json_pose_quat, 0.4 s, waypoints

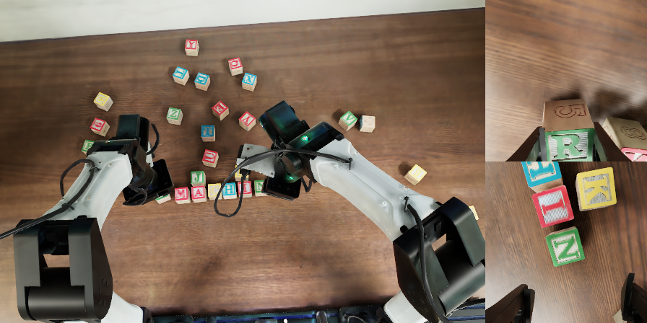R 300 -33 82, 7 25 -96, 97 -26 0, 62. L 299 223 32, 1 -7 -100, 34 -94 7, 31. Camera 47 15 902, 34 2 -94, -5 -100 -4
{"right": {"position": [0.300, -0.033, 0.082], "rotation": [0.082, -0.787, -0.603, -0.105], "gripper": 0.062}, "left": {"position": [0.299, 0.223, 0.032], "rotation": [0.036, 0.984, 0.172, -0.001], "gripper": 0.031}}

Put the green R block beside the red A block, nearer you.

{"right": {"position": [0.326, -0.080, 0.088], "rotation": [0.058, -0.888, -0.451, -0.075], "gripper": 0.059}, "left": {"position": [0.303, 0.224, 0.045], "rotation": [0.035, 0.985, 0.171, 0.013], "gripper": 0.000}}
